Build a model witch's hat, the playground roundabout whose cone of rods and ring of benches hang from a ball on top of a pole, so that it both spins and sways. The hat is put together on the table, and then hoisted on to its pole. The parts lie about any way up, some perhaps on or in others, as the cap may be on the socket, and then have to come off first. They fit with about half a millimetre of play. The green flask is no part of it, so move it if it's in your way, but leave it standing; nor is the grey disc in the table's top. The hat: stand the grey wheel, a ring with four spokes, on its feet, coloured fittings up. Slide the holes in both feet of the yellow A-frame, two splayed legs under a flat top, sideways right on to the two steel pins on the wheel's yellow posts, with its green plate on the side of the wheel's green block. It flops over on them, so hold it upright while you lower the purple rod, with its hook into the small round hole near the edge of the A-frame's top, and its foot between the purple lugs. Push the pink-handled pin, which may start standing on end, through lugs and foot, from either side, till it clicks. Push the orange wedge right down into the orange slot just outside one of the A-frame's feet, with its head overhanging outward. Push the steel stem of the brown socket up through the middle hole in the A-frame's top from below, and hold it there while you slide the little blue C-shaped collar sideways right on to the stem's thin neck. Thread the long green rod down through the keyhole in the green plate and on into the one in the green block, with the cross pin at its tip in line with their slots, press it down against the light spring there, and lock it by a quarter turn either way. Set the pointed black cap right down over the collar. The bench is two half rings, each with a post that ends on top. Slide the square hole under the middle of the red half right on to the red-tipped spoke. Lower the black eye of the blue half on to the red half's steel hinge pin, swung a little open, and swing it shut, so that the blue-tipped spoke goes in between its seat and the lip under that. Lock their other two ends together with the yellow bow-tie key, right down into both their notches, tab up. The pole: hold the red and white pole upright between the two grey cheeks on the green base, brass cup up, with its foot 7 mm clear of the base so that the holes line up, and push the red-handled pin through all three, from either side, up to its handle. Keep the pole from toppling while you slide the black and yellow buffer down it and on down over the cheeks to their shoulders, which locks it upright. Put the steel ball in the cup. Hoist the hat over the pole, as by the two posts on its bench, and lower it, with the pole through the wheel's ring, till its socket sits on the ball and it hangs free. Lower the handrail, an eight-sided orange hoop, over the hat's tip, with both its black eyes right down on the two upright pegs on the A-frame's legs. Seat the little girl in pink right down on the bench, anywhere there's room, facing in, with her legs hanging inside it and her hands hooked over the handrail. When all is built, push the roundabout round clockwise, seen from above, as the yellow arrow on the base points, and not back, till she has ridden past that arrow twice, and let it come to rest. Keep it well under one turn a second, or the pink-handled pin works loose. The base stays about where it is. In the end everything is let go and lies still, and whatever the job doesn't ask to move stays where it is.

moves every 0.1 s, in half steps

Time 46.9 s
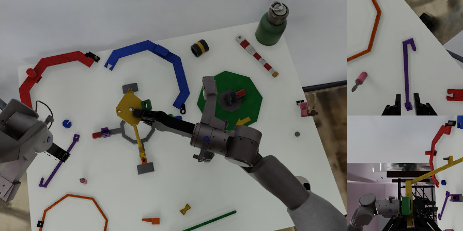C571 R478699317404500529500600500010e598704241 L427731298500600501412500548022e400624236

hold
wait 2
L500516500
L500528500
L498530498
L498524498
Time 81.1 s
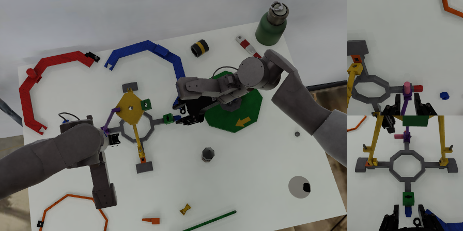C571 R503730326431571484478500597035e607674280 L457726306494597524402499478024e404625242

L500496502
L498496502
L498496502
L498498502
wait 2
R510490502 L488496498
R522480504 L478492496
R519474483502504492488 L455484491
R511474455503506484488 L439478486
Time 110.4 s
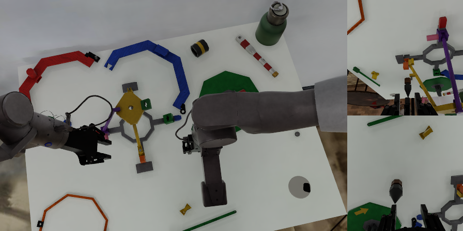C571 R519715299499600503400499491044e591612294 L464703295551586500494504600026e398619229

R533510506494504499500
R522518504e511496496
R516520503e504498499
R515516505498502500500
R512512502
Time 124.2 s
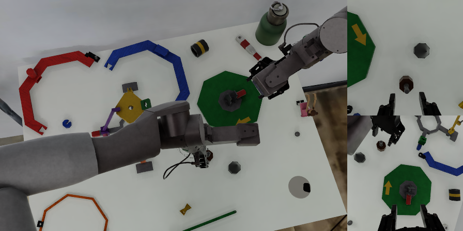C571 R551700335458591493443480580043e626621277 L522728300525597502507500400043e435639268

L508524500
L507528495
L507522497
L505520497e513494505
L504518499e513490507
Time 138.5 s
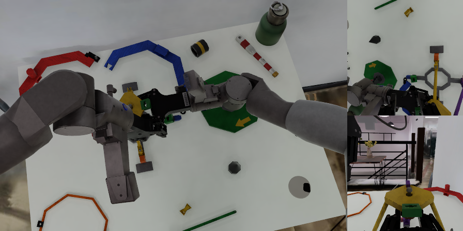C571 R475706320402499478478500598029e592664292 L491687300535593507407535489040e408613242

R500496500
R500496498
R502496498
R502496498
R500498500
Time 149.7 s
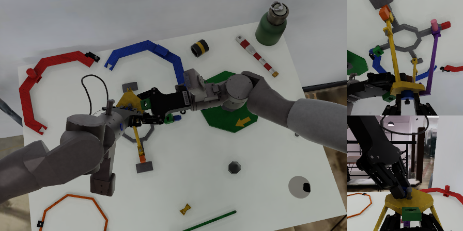C571 R475705320402500478478500598029e592663293 L475697318510585551401501517022e401631239

L501500504
hold
L501500504
L501500504
L501500504
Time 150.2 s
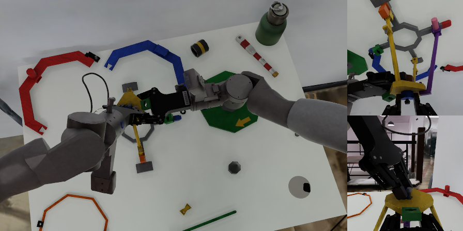C571 R475705320402500478478500598029e592663293 L475697319510585551401501517022e402631240

L501500504
L501500504
L501500504e503490505
Le503490505
L499500506
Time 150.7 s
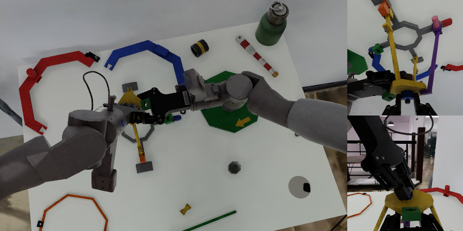C571 R475705320402500478478500598029e592663293 L476697320510585551402501517022e402630241

L500500510
L500500508
L501500506
L501500504
L501500504
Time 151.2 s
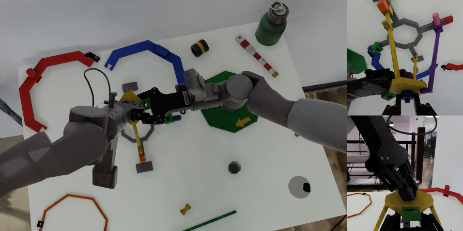C571 R475705320402500478478500598029e593663293 L476697322510585551402501517022e403630242

L499500504
L499500504
hold
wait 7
R498500498500500500514 L500498502500498500514
R498500498500500500507 L500498502500498500508
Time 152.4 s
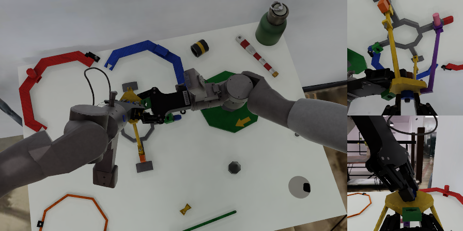C571 R475705320402500478478500598033e593662293 L476697322509586551401501517026e403630242

R500500498500500500506 L500500502500500500506
R503502507
R503502507
R503502505
R509502506 L498494500
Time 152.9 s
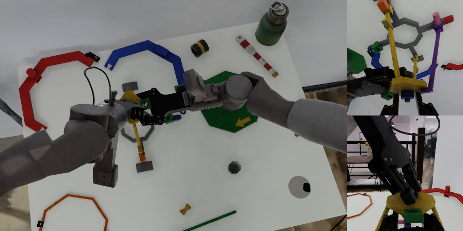C571 R475704320402499478478500598036e593663293 L476697323510586551401501517030e403630242

R511502504 L500490500
R520500504500500500504 L500478502502500500504
R524500505 L500470502
R517498505 L500478502
R514498503 L500480502
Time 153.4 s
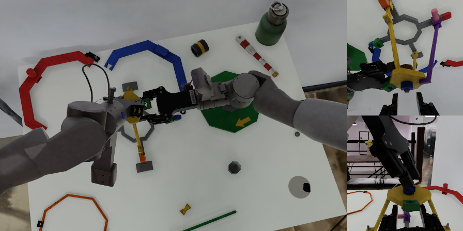C571 R479705321402500478478500598040e595662292 L476693322510586551401501517033e403628242

R516498503 L500482500
R517498505 L500480502
R513498505 L500482502
R513498505 L498482502
R514498503 L498482502
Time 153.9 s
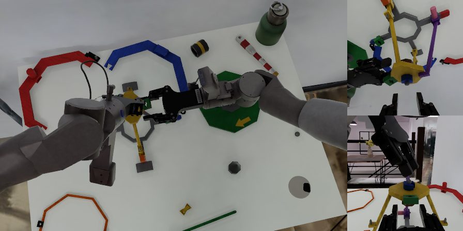C571 R483705322402500478478500598040e597662292 L476689322510586551402501517033e404626242

R512498502 L498484502
R506496501 L500490502
L500494502
hold
hold
hold
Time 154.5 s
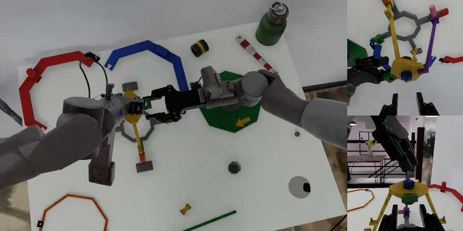C571 R484705322402500478478500598040e599661291 L476688322510585551402501517033e404626242

hold
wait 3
R518500503
R535502507
R557514480504498491480
R567524450508498479480
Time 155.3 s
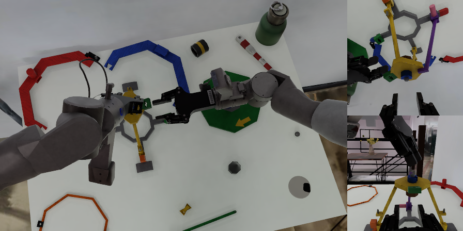C571 R490706321403502478478500597033e603660290 L476687322510585551402501517033e404626242

R571532418510496471487
R566532401510494469500
R563532392508492467500
R563530394508492467500e580468442
R563530396510494467500e576476435
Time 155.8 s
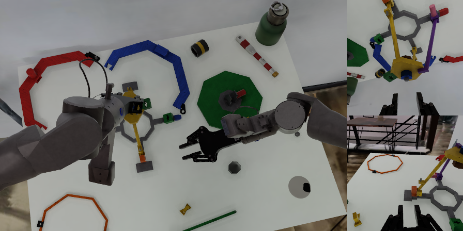C571 R507716297409532474472498596020e624648281 L476687322510585551402501517033e404626242

R561530396510496469500
R561530394510494467500
R561530396510494467500
R561530396510494469500
R559530393510494469500
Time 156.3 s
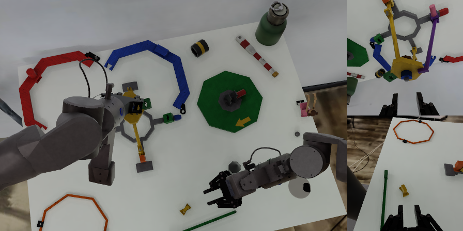C571 R523725271425560474466498594020e638642265 L476687322510585551402501517033e404626242

R533534415506496477500
R506534436503496486500
R493530462502496492500e491520513
R486520477e489520514
R489510492
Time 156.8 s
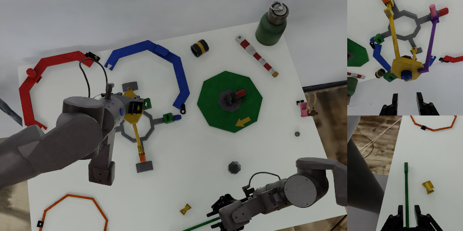C571 R526732257433570475464499593020e639644263 L476687322510585551402501517033e404626242

R499508496
R502504502
R502504502
R502504502
R502504502
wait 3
R489510496
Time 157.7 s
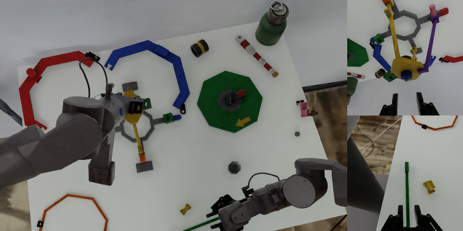C571 R525733257434570475463498593020e638645264 L476687322510585551402501517033e404626242

R481518492
R484518489
R488516490
R489514492
R491512494
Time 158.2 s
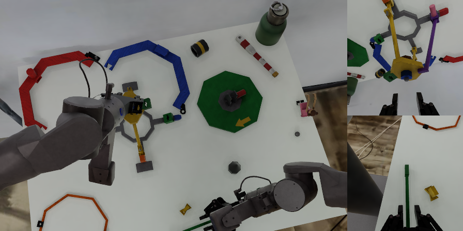C571 R521737256433570475463498593020e635648269 L476687322510585551402501517033e404626242

R493510495
R493510495498502500493
R493510495498502500493
R495508495500500500495
R496506497
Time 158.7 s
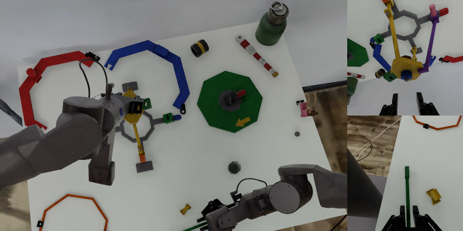C571 R519739255433570475464498593014e633650270 L476687322510585551402501517033e404626242

R500504498500500498486
R500502500498500498486
R500500498498500500494
R500500500500500500494
R502500502500500500494
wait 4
R500484500 L499494484496496497500
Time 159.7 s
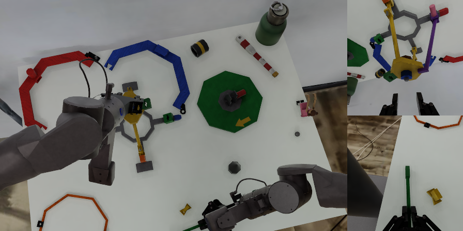C571 R520739255434571475464499593006e633650270 L476687322510586551401501517033e403625241

R500470500 L498488467495490495500
R491446517504504511494 L499474443492480486490
R485432534506508520494 L499464420487472481490
R482432550510514524494 L503450429482462476493
R481438557511516529494 L508442447479456472500e494456466
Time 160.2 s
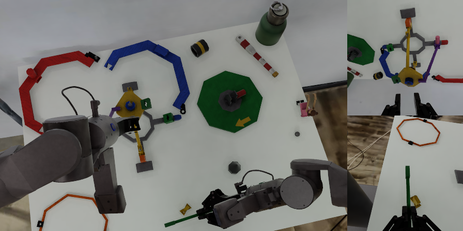C571 R517725262423561483471490595006e638646264 L477680306513591541402518490024e400622234

R482442560510516531494 L511436465479454470500e499452473
R484446564511516529494 L507436475479454472500
R484448562513516529494 L509438483477452469500
R482448560510516531494 L510436488477452469500
R484448560511514529494 L513436496477452469500e505464485
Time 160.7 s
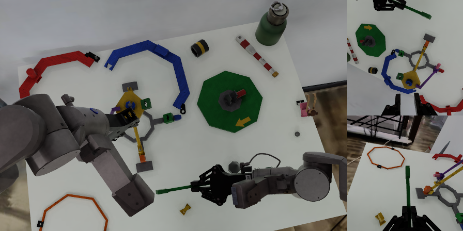C571 R512712276409541498487476596006e640644260 L480666299523593528421535449024e400615230

R484448562511514529494 L514438501477450469500e509460483
R482446560510516531494 L515440529479452472500
R481448557510516531494 L521444551479454472500
R481448555511514529494 L523474559485468481500
R479448555511514529494e487528516 L526504556492480488500e529476532
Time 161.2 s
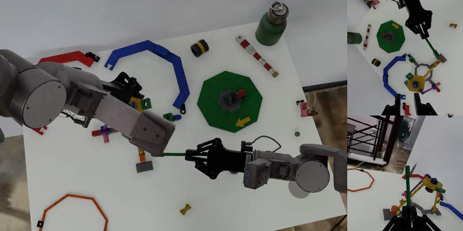C571 R508698292402515515509466594006e638646263 L485653306536590523457538418024e404608233

R479446555510514531494e482532517 L521522530493492495500e521478516
R481448555508514530494 L507524516
R481450555509514528494 L503514505
R479446557510514531494 L502508500
R481456545509510526494 L500504500e506482491
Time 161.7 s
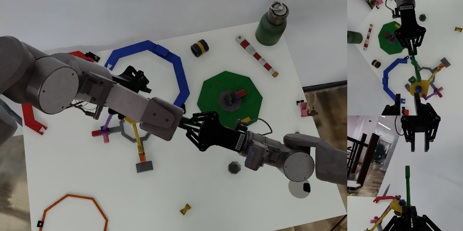C571 R504682309406484529533462587006e632654269 L488656310538590521461537416024e407605236

R485466536506508520494 L500504500e506476489
R490478522504506513494
R491486513502502509494
R495494503
Le503486493
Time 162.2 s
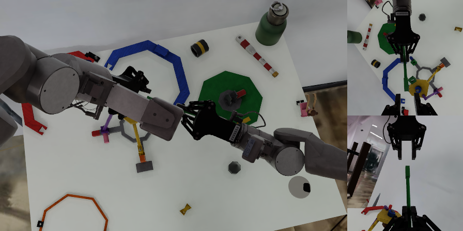C571 R502678314408475532539463584006e629657272 L488656310537590522461536416024e408603235

Le503486493
hold
hold
hold
L507514503
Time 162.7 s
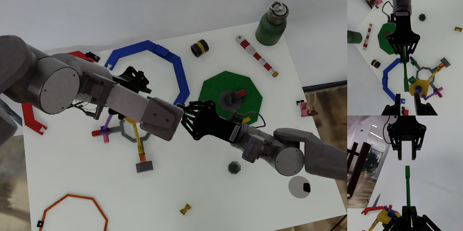C571 R502678314409475532539463584006e629657272 L488657311538590522461537416024e408602234

L511524506500498500500
L511528504
L509524504
L507520503
L504518503e508488502
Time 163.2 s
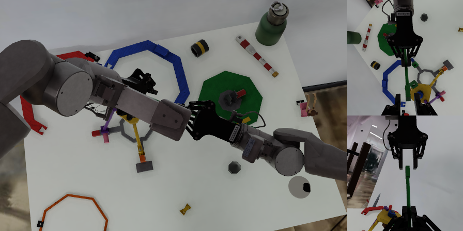C571 R502678314409475532539463584006e629657272 L491662312538590522462537415024e409602236

L504514503e508486500
L502512502500498502492
L504512503500498500492
L504510501500500500495
L502508500
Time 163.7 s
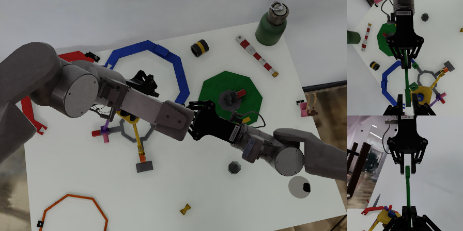C571 R502678314409475532539463584006e629657272 L492664312537590522462537415016e411601237

L500504500500500500484
L500504500500500500484
L500502500500500500492
L498502502500500500492
L498502502500500500492
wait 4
R500500500500500500514
R500500500500500500508
